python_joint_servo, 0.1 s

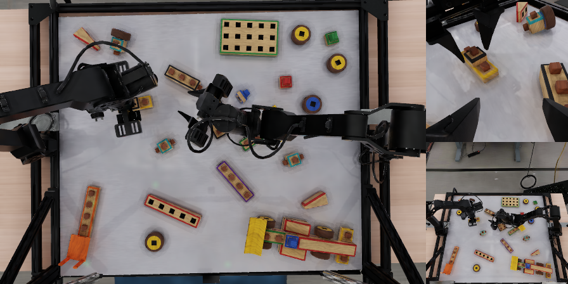R joints -7 114 59 26 15 15, 103 55 76, 35 81 -47, 89 -45 -12, 52. L joints 24 95 57 -51 0 -167, 110 205 39, 1 -2 -100, -98 -19 -1, 45. Camera 0 -11 858, 0 0 -100, -1 -100 0
right.servo_j([-0.114, 1.998, 1.027, 0.461, 0.256, 0.268])
right.gripper.move(0.052)
left.servo_j([0.416, 1.654, 0.988, -0.894, -0.006, -2.922])
left.gripper.move(0.045)

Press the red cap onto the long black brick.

right.servo_j([-0.143, 1.840, 0.986, 0.093, 0.308, 0.547])
right.gripper.move(0.051)
left.servo_j([0.417, 1.614, 1.060, -1.008, -0.005, -2.921])
